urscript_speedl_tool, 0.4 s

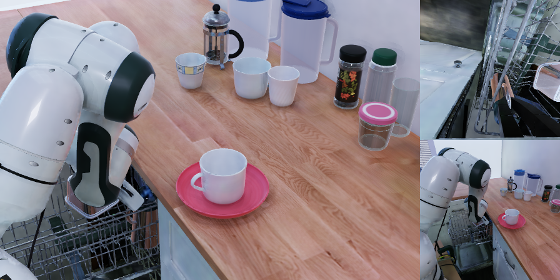R -192 953 1139, 33 89 31, -68 0 74, 9. Camera 798, 0 55 83, 100 0 0

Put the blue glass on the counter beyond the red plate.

speedl(in_tool([0.011, 0.020, -0.042, 0.23, -0.14, -0.11]), a=5)
rq_move(255)
